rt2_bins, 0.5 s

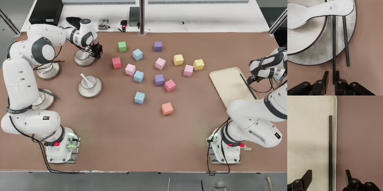R 399 -821 77, 2 -10 -99, 26 -96 10, 66. L 671 368 37, 0 0 -100, 88 -47 0, 13. Camera -242 -7 1119, 45 0 -89, 0 -100 0

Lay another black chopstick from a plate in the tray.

0 128 128 127 128 128 128 59 129 128 127 128 128 128 214
